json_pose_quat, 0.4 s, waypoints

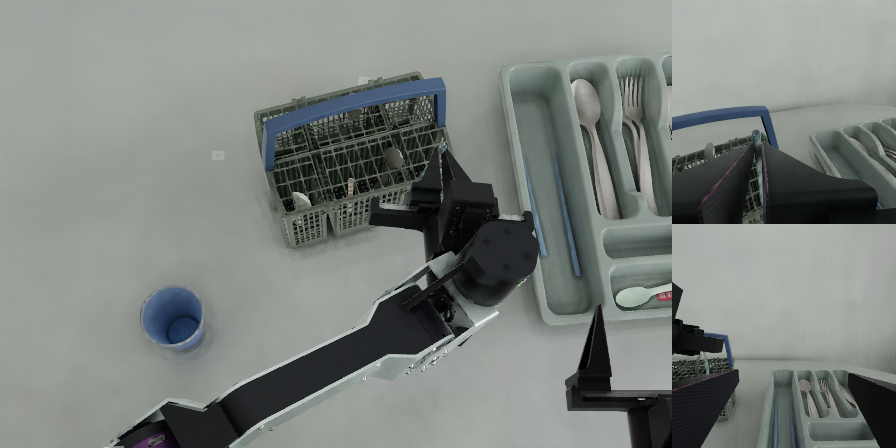R 236 -303 218, 100 -4 1, -4 -100 0, 89. L 418 -118 215, 97 -5 -23, -8 -99 -12, 3. Camera 40 7 969, 38 -1 -93, -4 -100 0
{"right": {"position": [0.236, -0.303, 0.218], "rotation": [0.015, 0.703, -0.015, 0.711], "gripper": 0.089}, "left": {"position": [0.418, -0.118, 0.215], "rotation": [0.021, -0.783, 0.068, -0.618], "gripper": 0.003}}

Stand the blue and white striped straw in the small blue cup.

{"left": {"position": [0.388, -0.117, 0.325], "rotation": [0.010, -0.781, 0.062, -0.622], "gripper": 0.000}}
